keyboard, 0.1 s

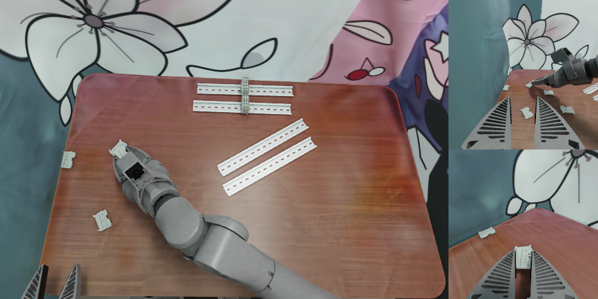R -225 679 210, -58 56 60, 72 0 69, 30. L -280 568 -58, -3 36 93, 100 0 4, 50. Camera 724, 5 95 32, 100 -5 0

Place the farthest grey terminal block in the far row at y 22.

R> a20 r1 w2 q5 x3
